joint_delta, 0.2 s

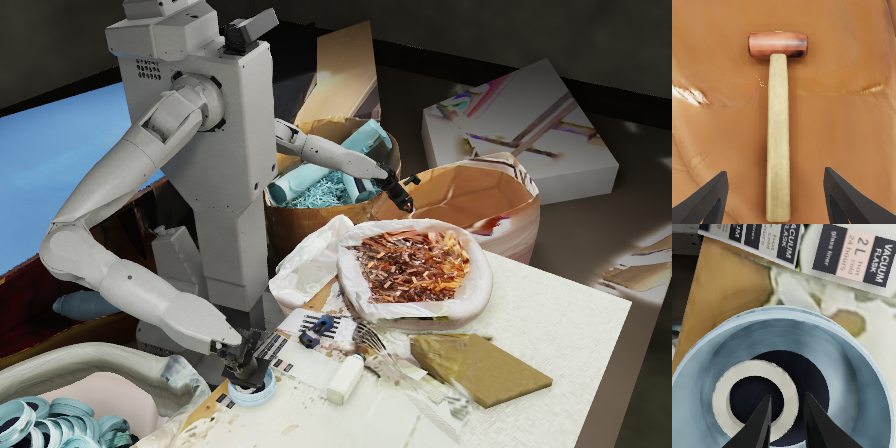R joints 33 -64 -13 95 8 11 72, 339 -538 28, -2 34 -94, 100 5 0, 20. L joints -13 31 8 -79 60 32 -30, 448 611 -126, 43 35 -83, 64 -77 0, 59. Camera 886 -1454 1222, -28 78 -56, 94 34 0

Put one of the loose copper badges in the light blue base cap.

R512498476511487497518501 L500501499500500499500501
